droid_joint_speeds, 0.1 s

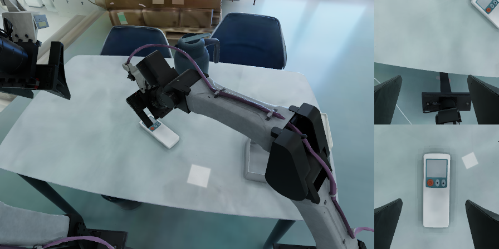R joints 51 134 123 -35 0 0, 373 161 127, 43 55 -71, 78 -62 0, 86. L joints 12 86 110 -87 6 11, 277 360 310, 48 0 -88, 0 -100 0, 87. Camera -20 8 625, 57 7 -82, 7 -100 -4

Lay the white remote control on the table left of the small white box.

done
